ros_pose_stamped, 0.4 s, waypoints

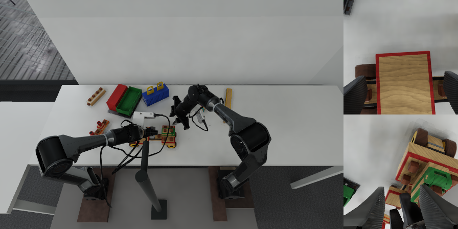R 271 -52 159, 2 40 -92, -94 -31 -16, 39. L 239 103 89, 47 -2 -88, -4 -100 1, 83. Camera -175 -37 889, 54 0 -84, 0 -100 0
right_pose: {position: {x: 0.2715, y: -0.0520, z: 0.1593}, orientation: {x: -0.803, y: 0.560, z: 0.107, w: 0.175}}
right_gripper: {position: 0.0385}
left_pose: {position: {x: 0.2386, y: 0.1028, z: 0.0895}, orientation: {x: 0.970, y: -0.017, z: 0.244, w: 0.008}}
left_gripper: {position: 0.0826}

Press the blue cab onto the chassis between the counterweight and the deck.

right_pose: {position: {x: 0.3100, y: -0.0625, z: 0.1572}, orientation: {x: -0.890, y: 0.428, z: 0.031, w: 0.152}}
right_gripper: {position: 0.0375}
left_pose: {position: {x: 0.2237, y: 0.1034, z: 0.1161}, orientation: {x: 0.971, y: -0.011, z: 0.241, w: 0.006}}
left_gripper: {position: 0.0831}
